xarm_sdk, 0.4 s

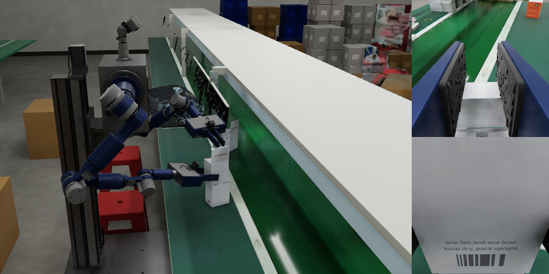R 336 -154 140, 92 33 -21, 34 -94 0, 63. L 366 -171 286, 32 -91 -27, -94 -34 -1, 20. Camera 84 -1768 902, 13 93 -34, 99 -14 0
right.set_servo_cartesian([336.1, -153.6, 140.3, -179.5, -77.9, 19.3])
right.set_gripper_position(618)
left.set_servo_cartesian([366.2, -171.1, 286.0, -178.8, -74.5, -71.5])
left.set_gripper_position(194)

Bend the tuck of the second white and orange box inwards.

right.set_servo_cartesian([336.1, -153.6, 140.3, -179.4, -77.9, 19.2])
right.set_gripper_position(570)
left.set_servo_cartesian([371.3, -187.5, 274.8, -179.0, -74.2, -71.3])
left.set_gripper_position(185)
